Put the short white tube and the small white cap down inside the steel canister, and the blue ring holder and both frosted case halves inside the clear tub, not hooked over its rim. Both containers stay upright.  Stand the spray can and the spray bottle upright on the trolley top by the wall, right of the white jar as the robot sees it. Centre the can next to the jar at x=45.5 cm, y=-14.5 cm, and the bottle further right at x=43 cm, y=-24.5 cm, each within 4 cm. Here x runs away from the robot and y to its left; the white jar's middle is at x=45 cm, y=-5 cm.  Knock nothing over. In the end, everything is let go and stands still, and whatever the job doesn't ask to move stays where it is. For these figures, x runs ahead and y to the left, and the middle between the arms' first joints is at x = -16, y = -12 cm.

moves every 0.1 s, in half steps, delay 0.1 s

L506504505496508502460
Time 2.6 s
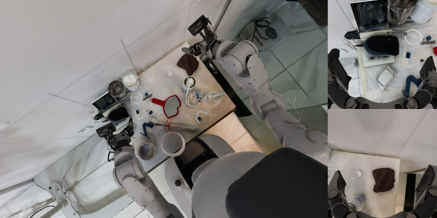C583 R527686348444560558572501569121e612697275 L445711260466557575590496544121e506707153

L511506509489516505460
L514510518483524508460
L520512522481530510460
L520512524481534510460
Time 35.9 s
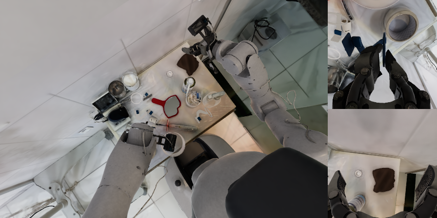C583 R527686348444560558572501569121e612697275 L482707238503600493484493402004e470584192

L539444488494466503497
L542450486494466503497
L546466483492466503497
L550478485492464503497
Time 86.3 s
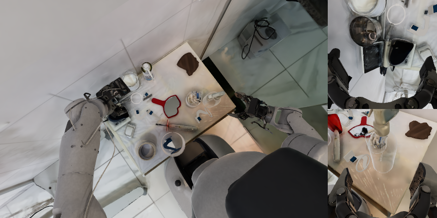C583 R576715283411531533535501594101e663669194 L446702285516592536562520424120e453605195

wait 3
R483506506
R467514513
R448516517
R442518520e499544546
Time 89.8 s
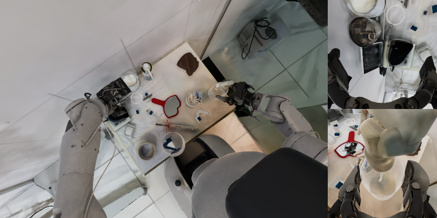C583 R561709300414531540542501591071e661685210 L447702285516592536561519424120e453605195

R477496566500510500490
R471494565502510500490
R456494556502506502490
R445498549502504502490
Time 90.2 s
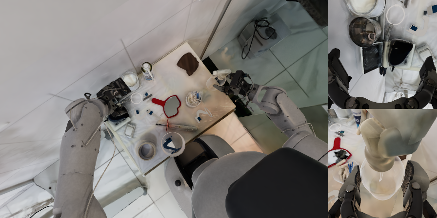C583 R558709313417531546549501587071e658692220 L447702285516592536561519424120e453605195

R437496548502502500490
R433498541
R430498535
R427500531
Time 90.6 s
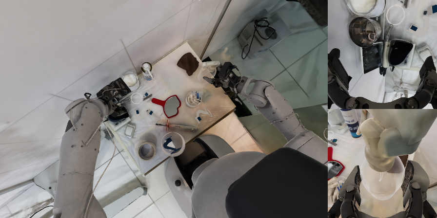C583 R547710321418532548551500586070e651699232 L447702285516592536561519424120e453605195

R454498519
R452498515500496502490
R440504518
R425502523500496502490
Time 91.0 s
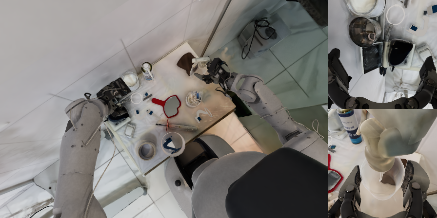C583 R536711326418532547550500587070e644703240 L447702285516592536561519424120e453605195

R452498513
R452500515502496502490
R440504520
R424502520500496502490
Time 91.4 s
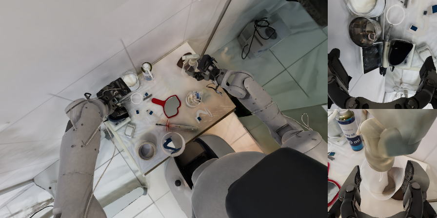C583 R526712329417531545548500588070e635705247 L447702285516592536561519424120e453605195

R450498513
R452498513500496500490
R440504518
R424502520500494502490
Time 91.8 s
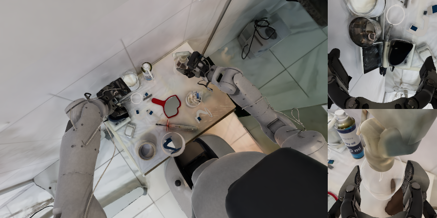C583 R515713333416532544546500589070e626707252 L447702285516592536561519424120e453605195

R450498513
R459504512
R457512512
R453514509500496500490
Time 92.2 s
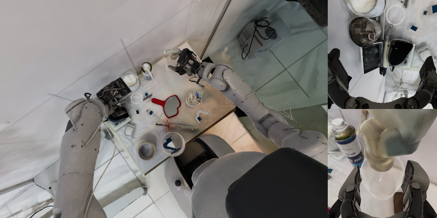C583 R505714336415531542544500590070e618707257 L447702285516592536561519424120e453605195

R463508510
R477504506
R488510501
R494516497
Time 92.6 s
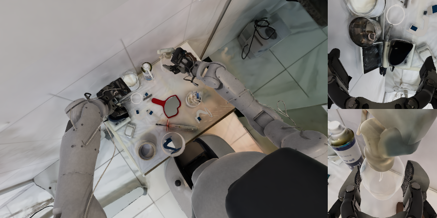C583 R500716337414531541543500590070e613706259 L447702285516592536561519424120e453605195

R496518498
R496516496
R496518496
R496516496
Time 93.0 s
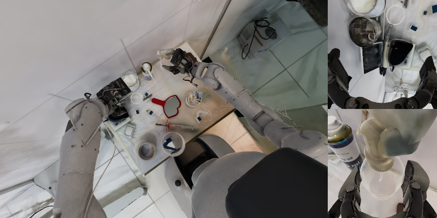C583 R499719338414531541543500590070e612707259 L447702285516592536561519424120e453605195

R498514496
R498512496
R496508496500498500523
R496504496500498500523
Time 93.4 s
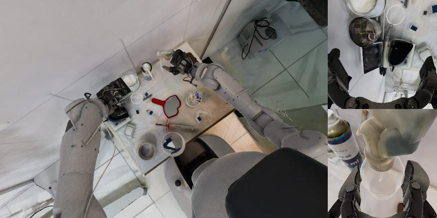C583 R499721338414531541543500590072e612707259 L447702285516592536561519424120e453605195

R496502498500500500518
hold
R498502498
hold
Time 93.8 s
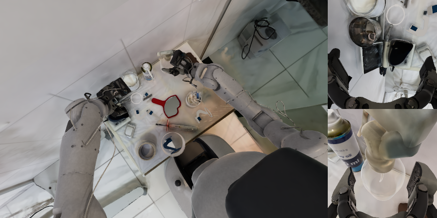C583 R499722337414531541543500590092e613707259 L447702285516592536561519424120e453605195

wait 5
R519494490
R538488480
R559484476
R569482475
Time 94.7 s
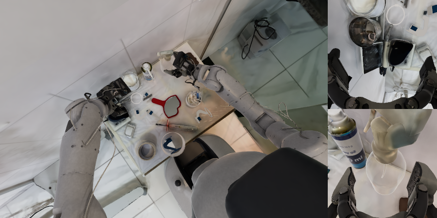C583 R503720334414530540543500590092e617707256 L447702285516592536561519424120e453605195

R567482477
R573470477500500498529
R579454476500500498529
R566454485502500500519
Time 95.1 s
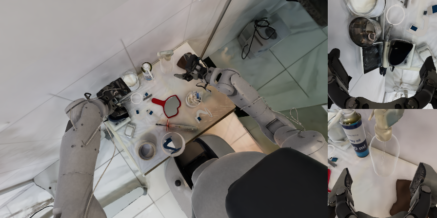C583 R516714329414531540543501591109e628707251 L447702285516592536561519424120e453605195

R547462493
R524482498
R510492501
hold
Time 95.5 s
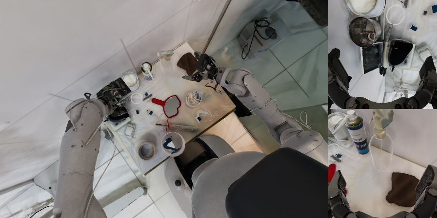C583 R524708327414530540542501591120e634705249 L447702285516592536561519424120e453605195

hold
hold
hold
hold
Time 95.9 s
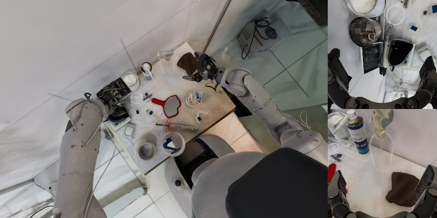C583 R524708327414530540542501591120e635705249 L447702285516592536561519424120e453605195

hold
hold
hold
hold
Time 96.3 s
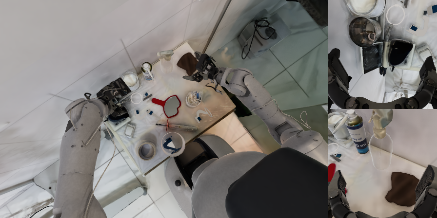C583 R524708327414530540543500591120e635705249 L447702285516592536561519424120e453605195

hold
hold
hold
hold
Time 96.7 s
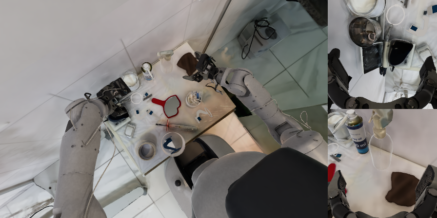C583 R524708327414530540543500591120e635705249 L447702285516592536561519424120e453605195

done
